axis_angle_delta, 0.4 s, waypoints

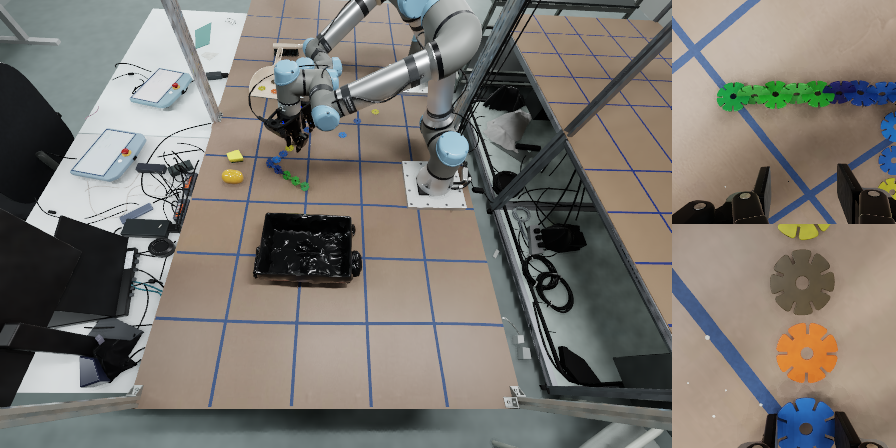R 565 68 24, 0 0 -100, 82 -57 0, 38. L 596 333 175, 0 0 -100, 82 -57 0, 44. Camera 460 1130 1018, -3 -48 -88, -100 -1 5

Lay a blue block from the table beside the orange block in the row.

right position: 0.0 0.0 -0.7; gripper: 3.6
left position: 0.0 0.0 0.0; gripper: 4.4
